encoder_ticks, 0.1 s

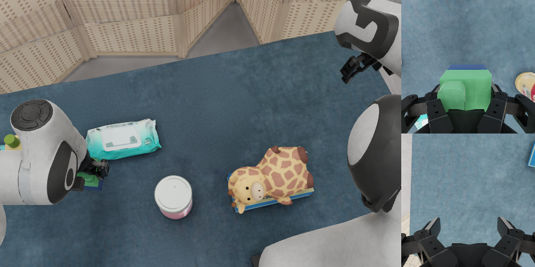R joints -4 -2 -32 -134 -1 133 90, 403 -546 207, 0 0 -100, -18 98 0, 85. L joints -24 -14 15 -163 6 148 140, 350 183 124, -2 0 -100, 34 94 -1, 58. Camera 15 -20 1012, 38 -10 -92, -26 -97 0
1997,2027,1687,519,2034,3557,3067,85,1773,1888,2214,195,2120,3733,3637,58

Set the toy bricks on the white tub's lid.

1997,2027,1687,519,2034,3557,3067,85,1728,1689,2113,113,2100,3624,3496,18
